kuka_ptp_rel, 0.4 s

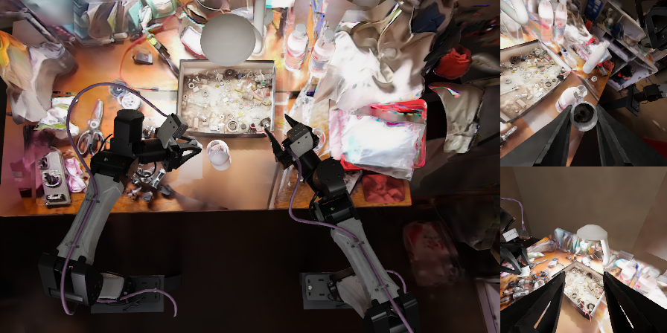R joints 20 72 50 20 -15 -5, 386 -124 349, 82 57 -4, 57 -82 8, 52. L joints -14 94 79 -35 48 13, 367 88 259, 23 -82 -52, -77 -48 42, 31. Camera 83 -57 1254, 22 0 -97, -2 -100 0

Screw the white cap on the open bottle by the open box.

R: PTP_REL {A1 2.23, A2 10.90, A3 1.81, A4 17.36, A5 -3.16, A6 -1.18}
R: GRIP(52.1)
L: PTP_REL {A1 1.02, A2 5.45, A3 11.65, A4 -2.44, A5 5.15, A6 -6.13}
L: GRIP(0.0)
